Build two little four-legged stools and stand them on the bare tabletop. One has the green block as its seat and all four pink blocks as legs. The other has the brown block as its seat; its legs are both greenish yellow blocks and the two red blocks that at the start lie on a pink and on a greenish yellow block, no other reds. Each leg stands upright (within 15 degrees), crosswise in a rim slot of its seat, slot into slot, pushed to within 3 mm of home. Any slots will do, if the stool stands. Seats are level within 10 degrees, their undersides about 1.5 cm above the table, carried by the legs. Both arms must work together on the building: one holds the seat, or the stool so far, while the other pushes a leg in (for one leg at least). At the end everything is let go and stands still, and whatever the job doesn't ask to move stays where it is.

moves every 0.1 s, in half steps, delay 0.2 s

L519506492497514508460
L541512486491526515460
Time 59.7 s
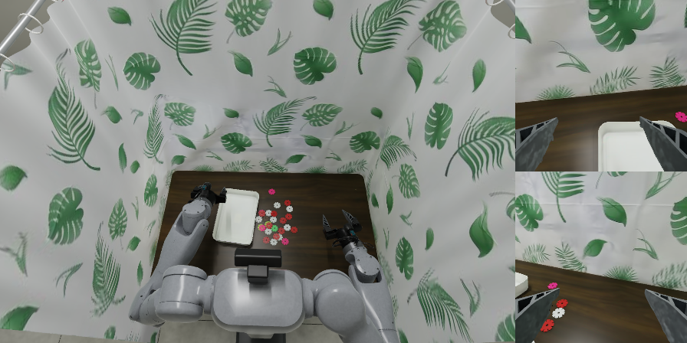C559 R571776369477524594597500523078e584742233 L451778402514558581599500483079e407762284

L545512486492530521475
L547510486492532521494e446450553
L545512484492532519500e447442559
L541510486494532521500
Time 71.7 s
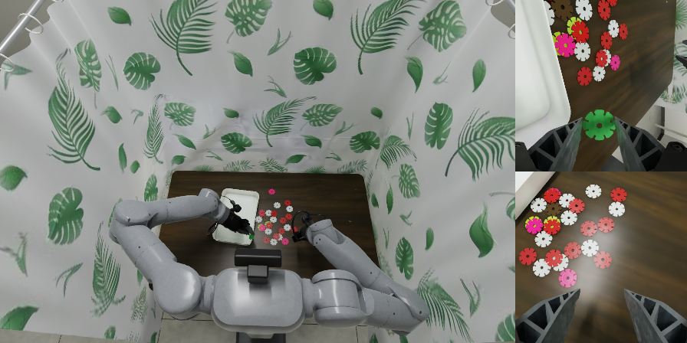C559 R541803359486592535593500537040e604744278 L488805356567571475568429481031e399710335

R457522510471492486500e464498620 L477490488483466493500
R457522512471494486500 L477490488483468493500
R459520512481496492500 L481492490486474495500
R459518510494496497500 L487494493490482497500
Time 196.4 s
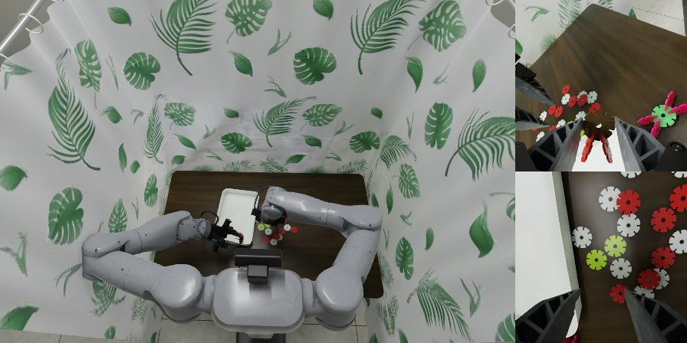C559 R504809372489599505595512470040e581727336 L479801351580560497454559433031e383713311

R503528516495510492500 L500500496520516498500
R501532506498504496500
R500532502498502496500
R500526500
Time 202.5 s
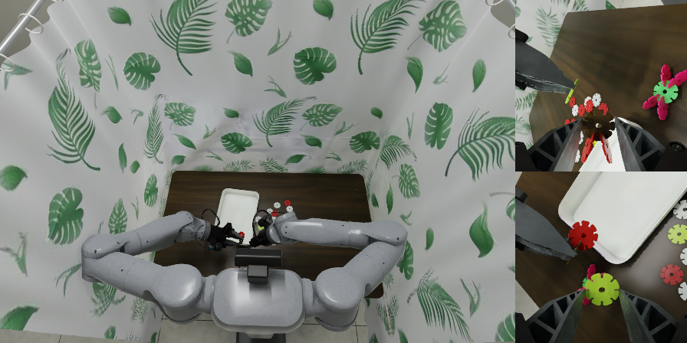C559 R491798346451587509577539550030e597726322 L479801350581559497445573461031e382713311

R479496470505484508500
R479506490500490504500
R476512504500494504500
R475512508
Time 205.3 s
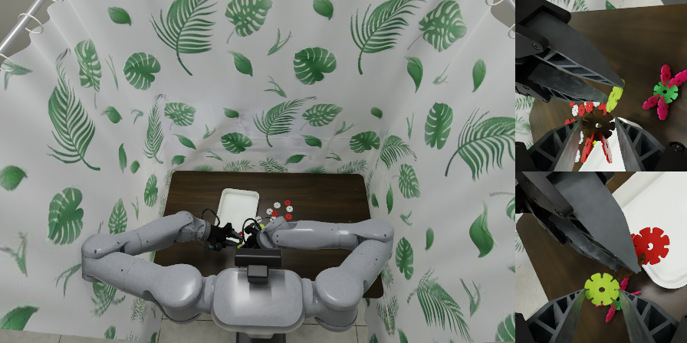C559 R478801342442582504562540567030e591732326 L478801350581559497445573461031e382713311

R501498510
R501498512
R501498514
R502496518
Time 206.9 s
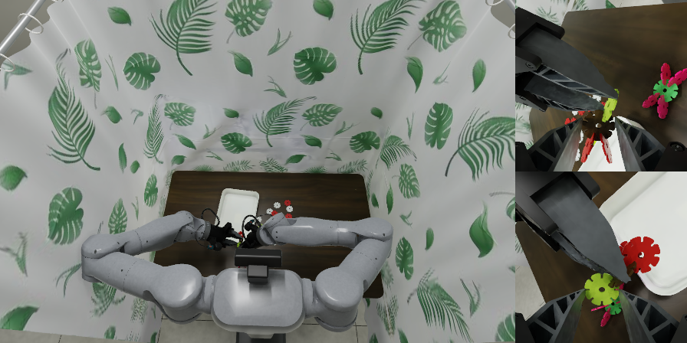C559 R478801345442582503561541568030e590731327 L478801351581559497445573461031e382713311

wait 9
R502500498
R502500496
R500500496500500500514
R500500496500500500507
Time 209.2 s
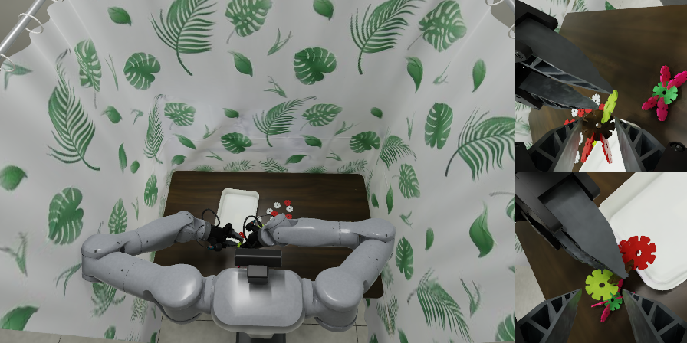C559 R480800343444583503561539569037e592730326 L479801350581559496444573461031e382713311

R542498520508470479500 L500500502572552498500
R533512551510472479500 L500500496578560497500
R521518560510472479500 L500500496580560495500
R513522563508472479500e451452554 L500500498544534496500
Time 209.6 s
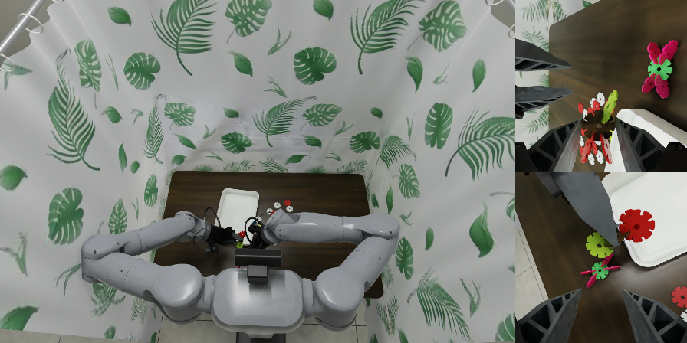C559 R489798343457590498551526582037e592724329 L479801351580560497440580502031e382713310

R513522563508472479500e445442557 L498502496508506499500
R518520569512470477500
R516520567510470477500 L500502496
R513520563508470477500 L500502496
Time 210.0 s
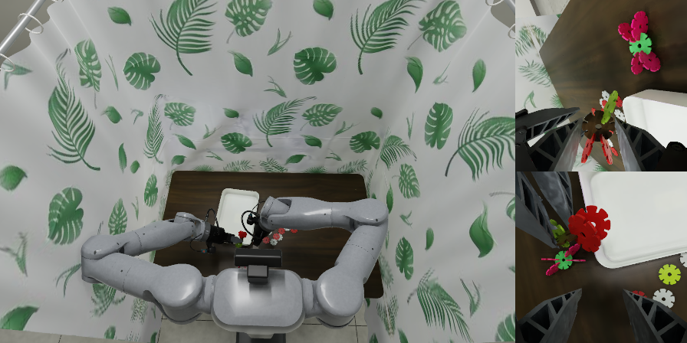C559 R494804355472596496536515592037e583716338 L479801351581559497446576536031e382713310

R515520563508470477500e419436541 L500502496
R511526557510472479500e413440536
R513528555510474479500
R507522534507480485500
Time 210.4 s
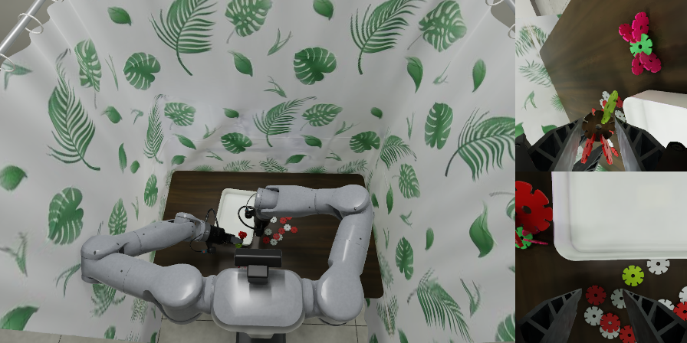C559 R497809367488599496517506598037e570708346 L479801351581559497446576536031e382713310

R502522518505490492500
R499526506502494496500e462492507
R498528502500494496500e462492507
R503520508502494496500
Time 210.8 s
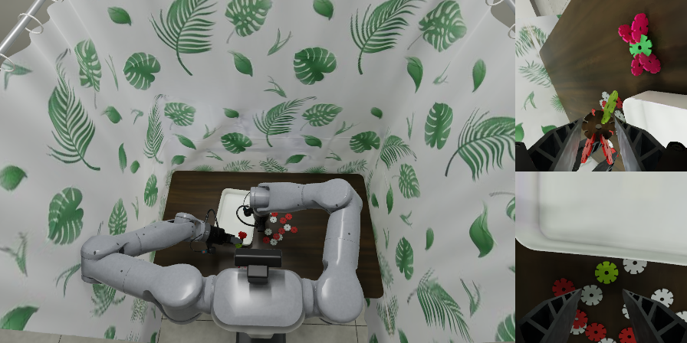C559 R499815373497600500506500600037e560704349 L479801351581559497446576536031e382713310

R498514504
R500514500500498498500
R498514498e474494502
R498514498500496498500e472492502
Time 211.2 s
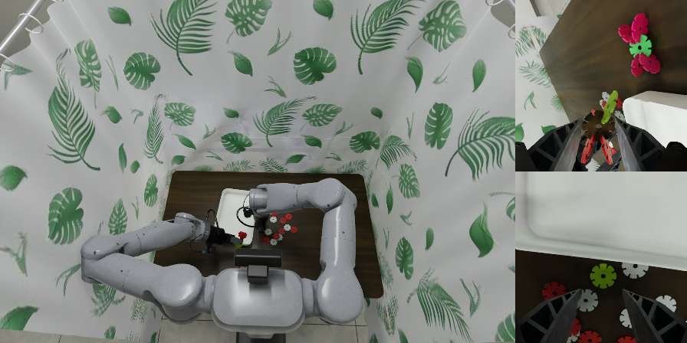C559 R500819375499600501503499600037e555704350 L479801350581559497446576536031e382713310

R500510504502496496500
R498508504
R498506498
R498502496
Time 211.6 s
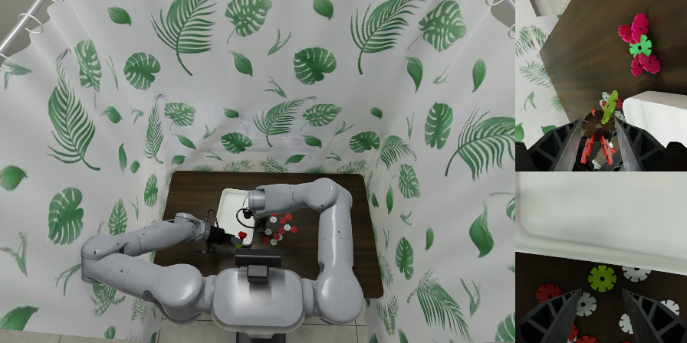C559 R500821375500600501502499600037e552703350 L479801350581559497446576536031e382713310

R498500496
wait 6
R502512500
R504522500
R504524500
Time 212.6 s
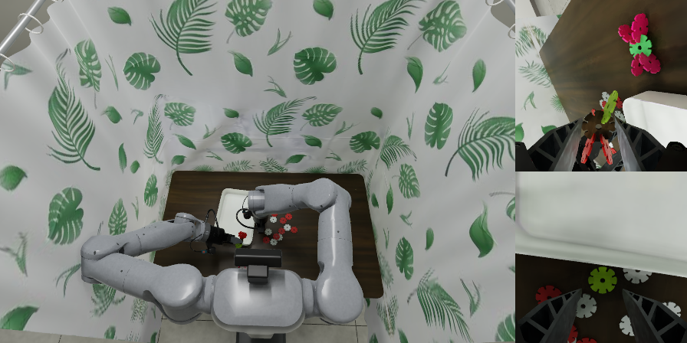C559 R499822375500600501502499600037e551704350 L479801350581559497446576536031e382713310

R502520502
R502516504
R502514502
R502512502e486502501
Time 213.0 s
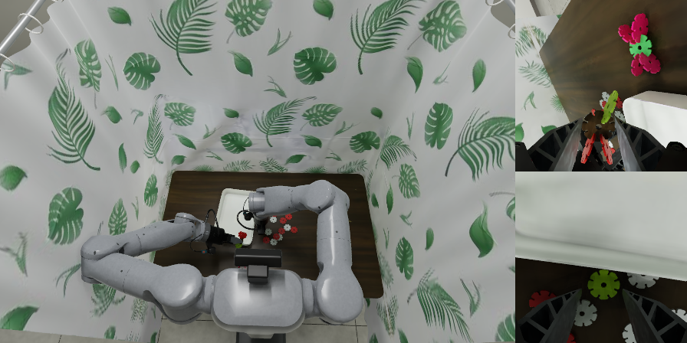C559 R500826375500600501502499600037e550707350 L479801350581559497446576536031e382713310

R500510502e486498501
R501506506
R501506506
R502508504
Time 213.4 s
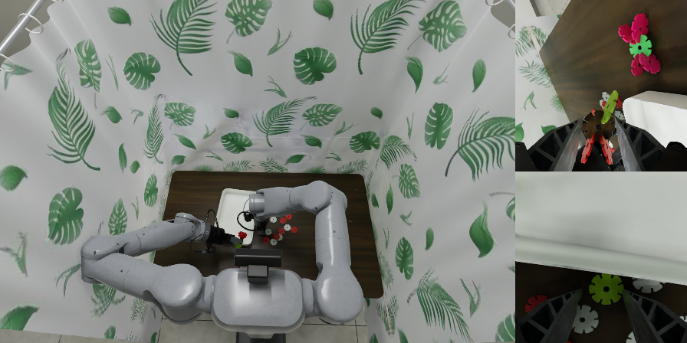C559 R500828374500600500502500600037e549707350 L479801350581559497446576536031e382713310

R502506502500498500487
R504506500500498500487
R504506496500500498493
R504506496500500498494
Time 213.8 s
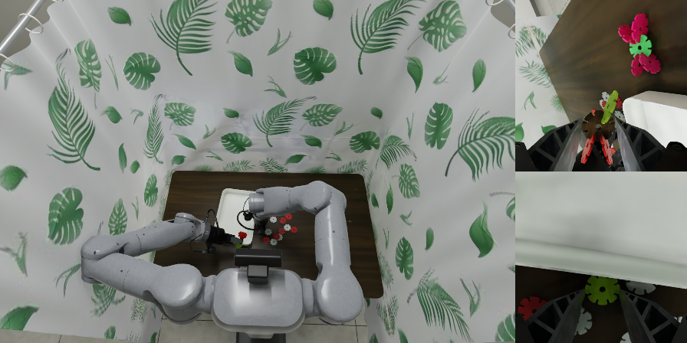C559 R500828376500600501501499600030e548707350 L479801350581559497446576536031e382713310

R504506496500500500494
R504506496500500500504
R503506494
R503506494
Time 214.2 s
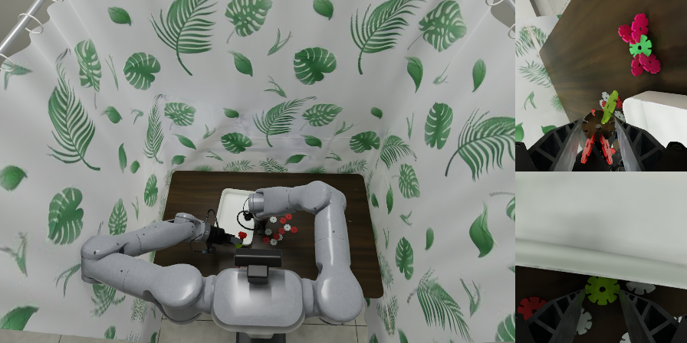C559 R500828376500600502501498600030e548707350 L479801350581559497446576536031e382713310

R504506496
R504506496
R504506496
R504506496
R504506496
R504506496
R504506496
R504506496
R504506496
R504506496
R502494498
R500482500
R500456502498510504500
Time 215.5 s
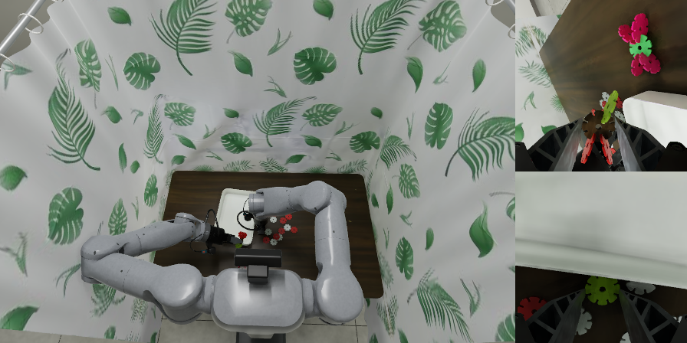C559 R500828376500600502501498600030e549707350 L479801350581559497446576536031e382713310

R499436506497520508500
R500434504495526512500
R498440500495530514500
R497450486493532515500
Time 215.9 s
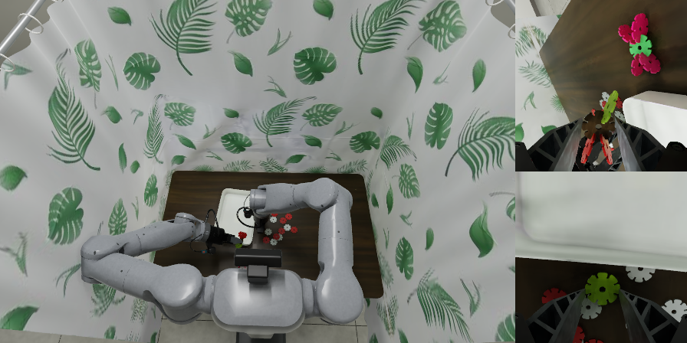C559 R499820374496600498510502599030e553703350 L479801350581559497446576536031e382713310

R494456476491532517500
R491466467491532517500e547484488
R491472465491532515500e541484486
R491476461493530513500
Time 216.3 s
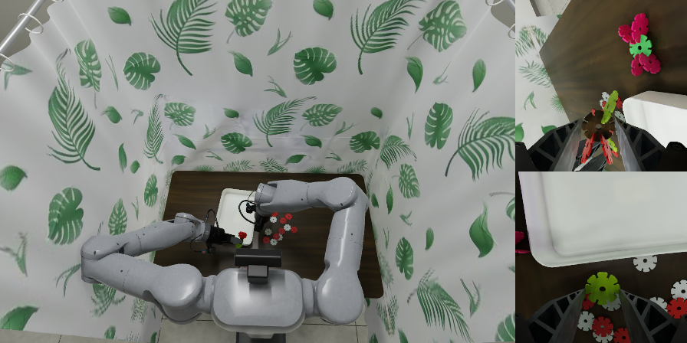C559 R497810370484599494532511594028e564700347 L479801350581559497446576536031e382713310

R488476459493532515500
R488478455491532515500
R500500500500500500500
R500500500500500500500
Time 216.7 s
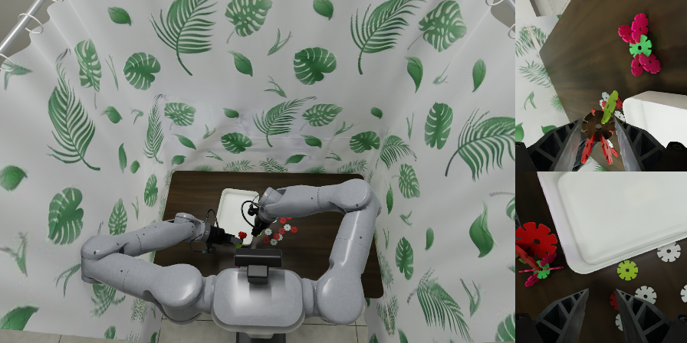C559 R494805361473596494552520583024e572699345 L479801350581559497446576536031e382713310

R496496496498510502500
R499498490
hold
hold
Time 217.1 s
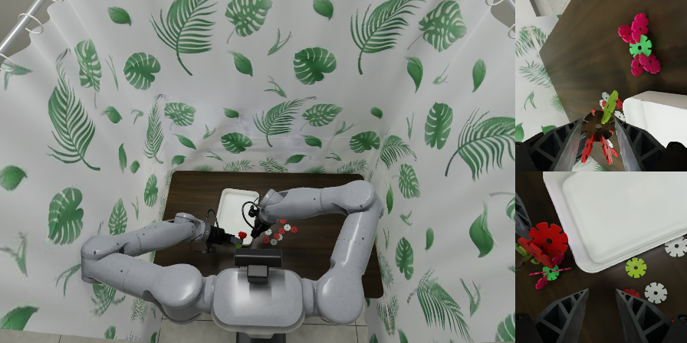C559 R494805359472596493554522581024e574699344 L479801350581559497446576536031e382713310

R494488476506500503515
R488476449510498505515
R487472437510494505508
R487470441510496505500
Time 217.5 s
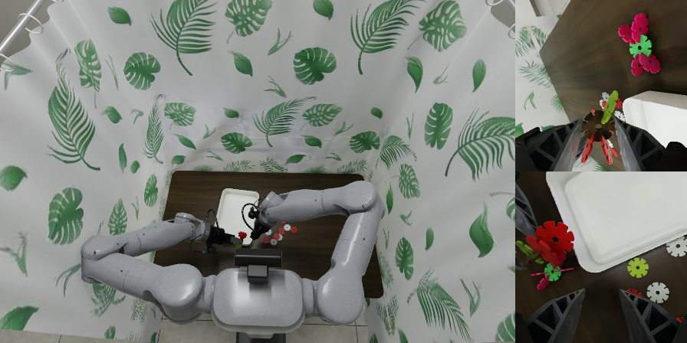C559 R493804356471596496554520582034e576699343 L479801350581559497446576536031e382713310

R487470437510496505500
R487472439510496505500e519508490
R497498492512494505500e521520490
R507524540513494507500
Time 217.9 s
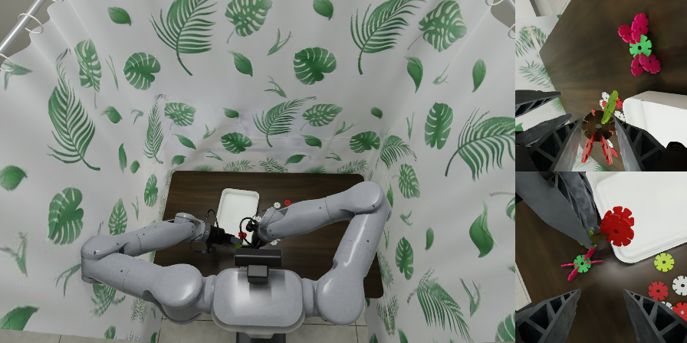C559 R490798344468595503551514585039e579698342 L479801350581559497446576536031e382713310

R514526543508500503500
R516526543508502503500
R513530557510498505500
R517532561510498503500
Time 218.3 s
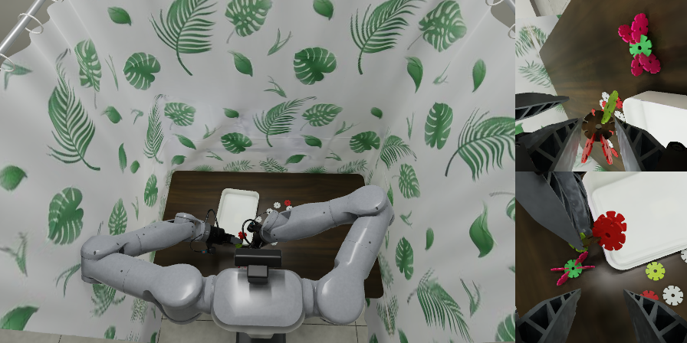C559 R491801349464593510547509588039e582701340 L479801350581559497446576536031e382713310

R517536561510498503500
R517540557510498505500e508532495
R516540551510500503500e506534495
R511526529
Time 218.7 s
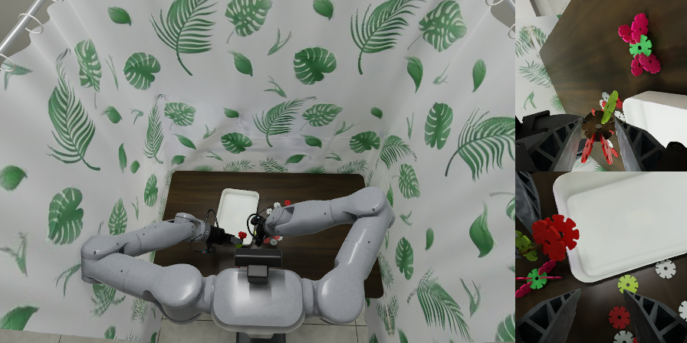C559 R493807361460590516544503590039e583704340 L479801350581559497446576536031e382713310

R505526514502500502500
R501532508
R505534506
R503526506502498500500
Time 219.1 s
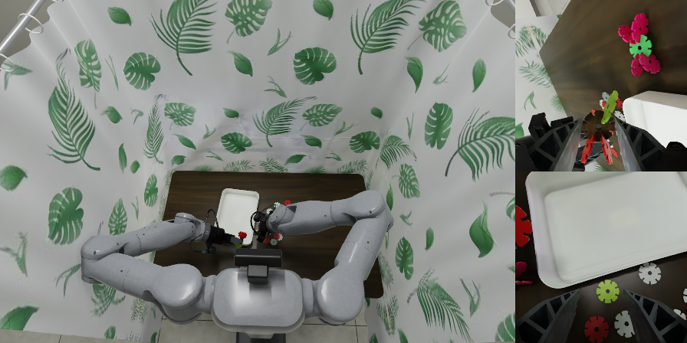C559 R495813367458589520544501590039e583708339 L479801350581559497446576536031e382713310

R500522504
R500518502
R500516502
R502516504
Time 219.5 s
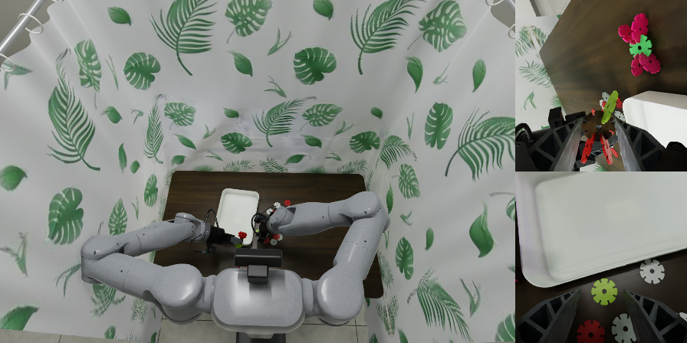C559 R495818368458588520543500590039e581711340 L479801350581559497446576536031e382713310

R502516504502500500500
R502514504e502516496
R502508500e504512496
hold
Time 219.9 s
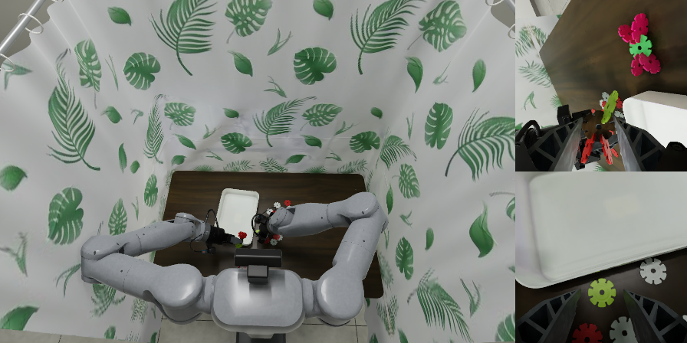C559 R495821368458588521543499590039e580713340 L479801350581559497446576536031e382713310

hold
hold
R502512502
R502522502
R502524498
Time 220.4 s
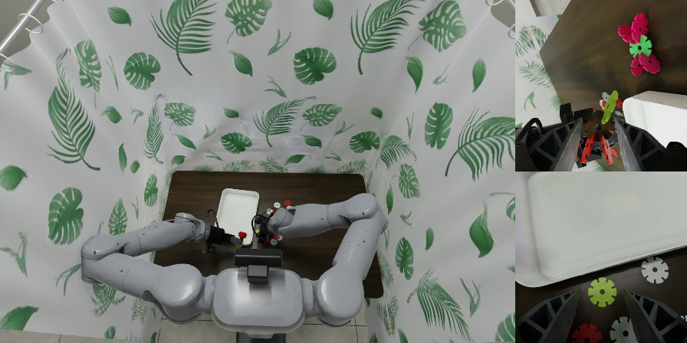C559 R496822368458588521543499590039e581714340 L479801350581559497446576536031e382713310

R502520496
R502514498
R502514498
R500514500
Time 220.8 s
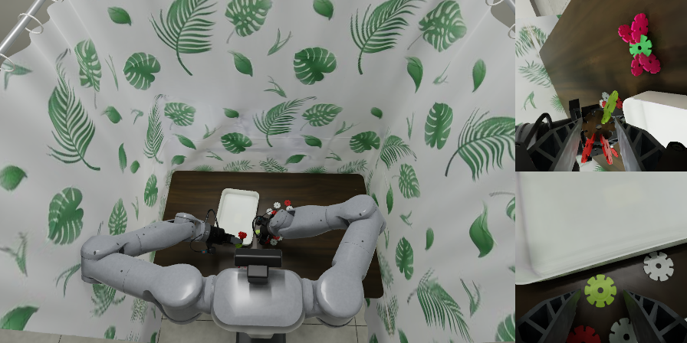C559 R496825368458588521544499590039e580717340 L479801350581559497446576536031e382713310

R500512498
R500508498
R500506498
R500506500
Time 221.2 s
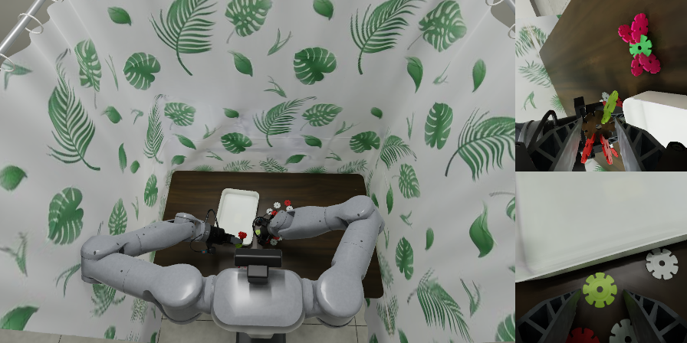C559 R496828368458588521544499590039e579718340 L479801350581559497446576536031e382713310

R498506500500500500485
R500504498500500500485
R502504498500500500492
R502504498500500500494
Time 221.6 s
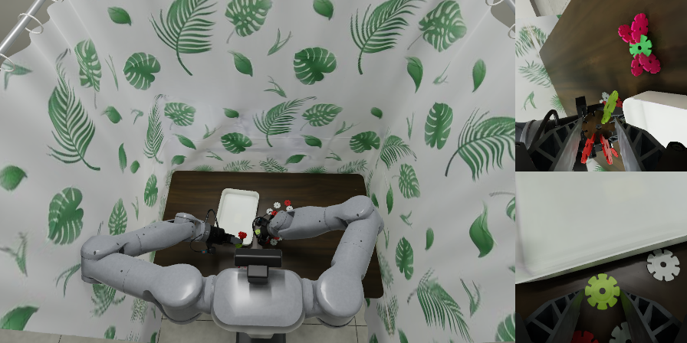C559 R496828369458588521544499590031e579718340 L479801350581559497446576536031e382713310

R504504498500500498494
R504504498500500498494
R504504498500500498504
R504504498
R504504498
R504504498
R504504498
R504504498
R504504498
R504504498
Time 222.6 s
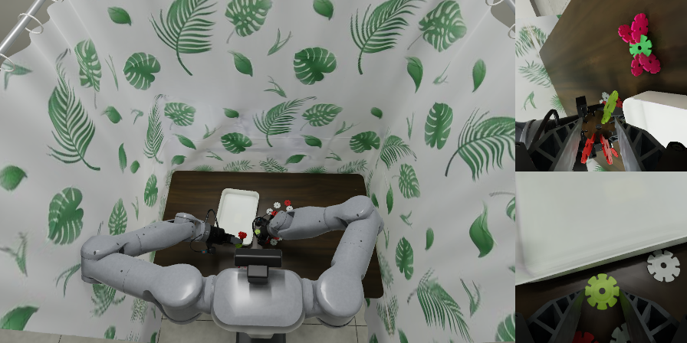C559 R496828369457588522544499590031e579718340 L479801350581559497446576536031e382713310

R504504498
R504504498
R504504498
R504504498
R504504498
R504494500 L500500528
R502484502502500500500 L503500556
R504470504 L506498572
R506460505 L506498570
R503446506499510508500 L504498542
R496434504495520516500 L503498514
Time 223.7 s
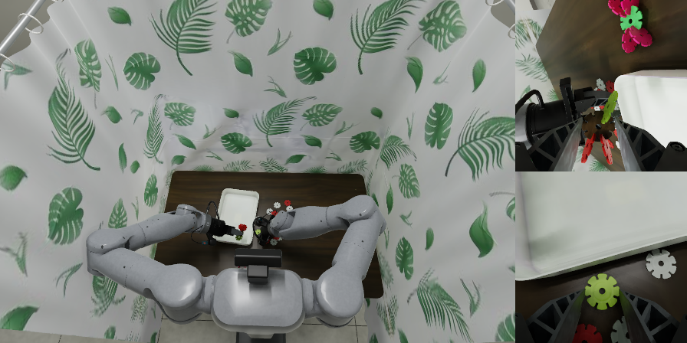C559 R497825368458588522543498590031e581716339 L479802361581559497446576535031e385714315

R494438501494526521500e551498463
R494444497494528523500e551508459
R492454481492528525500
R490458475494528525500
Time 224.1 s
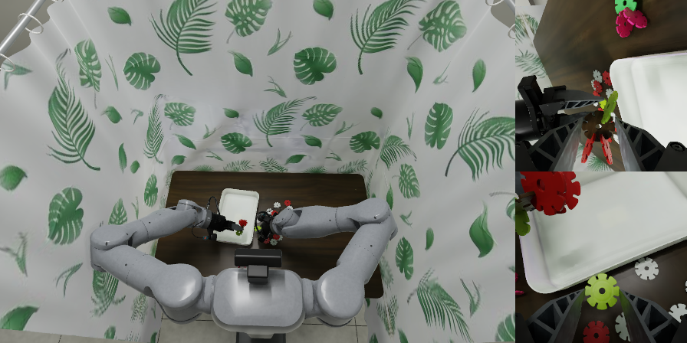C559 R496814368452584525555507583031e588714335 L479802364581559498445576536031e386715318

R485462471492528523500
R483466467492528523500
R483466465492526523500
R483468461490526523500
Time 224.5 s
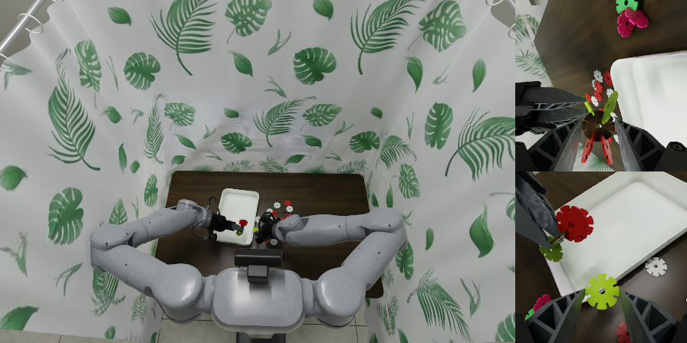C559 R493806363444577532569522569031e596717328 L479801364581559497446576536031e386715318

R481468466492528523500
R479470464492528523500
R471478468492526523500e502540480
R466486477492524521500e493544489
